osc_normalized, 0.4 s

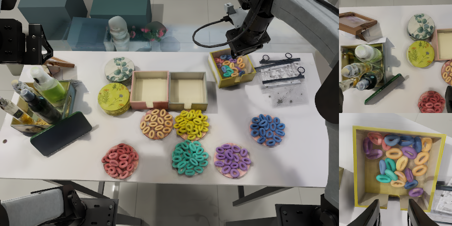R 449 -124 111, 15 6 -99, 38 -92 0, 28. L 273 352 325, 49 -1 -87, -1 -100 0, 98. Camera -23 52 679, 43 4 -90, 3 -100 -2

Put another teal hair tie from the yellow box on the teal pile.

[0.013, 0.025, -0.113, -0.012, -0.047, 0.435, 0.44, 0.000, 0.000, 0.000, 0.000, 0.000, 0.000, -1.00]
